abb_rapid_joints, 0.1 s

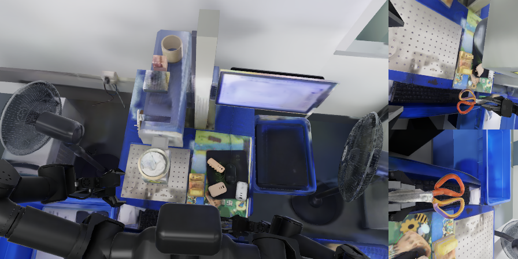R joints 15 -73 49 -117 -7 -7 21, 118 -140 53, 1 77 -63, 100 0 2, 21. L joints 17 127 -42 -132 46 -22 -10, 218 269 208, 13 -61 -78, -98 -21 -1, 107. Camera 50 -12 1362, 36 2 -93, 9 -100 1
T_ROB_R: MoveAbsJ [15.2,-72.7,49.2,-117.3,-7.5,-7.4,21.5], vmax, fine, tool0;
T_ROB_R: g_MoveTo 20.6;
T_ROB_L: MoveAbsJ [17.1,127.3,-42.0,-132.1,45.6,-21.6,-9.5], vmax, fine, tool0;
T_ROB_L: g_MoveTo 106.6;

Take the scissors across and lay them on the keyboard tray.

T_ROB_R: MoveAbsJ [18.0,-74.1,50.1,-113.3,-7.1,-12.0,19.0], vmax, fine, tool0;
T_ROB_R: g_MoveTo 0.0;
T_ROB_L: MoveAbsJ [14.8,131.5,-43.1,-133.0,47.2,-22.4,-11.0], vmax, fine, tool0;
T_ROB_L: g_MoveTo 106.5;
